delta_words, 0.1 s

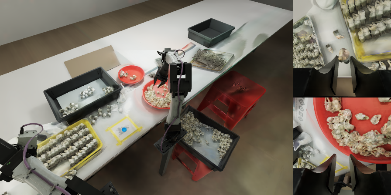R 66 712 726, -29 94 16, 89 33 -31, 27. L -515 669 197, -54 75 38, 84 46 29, 24. Camera 837, 0 76 65, 100 0 0

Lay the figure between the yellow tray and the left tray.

R right 37 down 26 away 10 tipnear 4 cw 1 tipright 10 close 1 L left 1 down 14 near 27 ccw 5 tipright 10 close 24
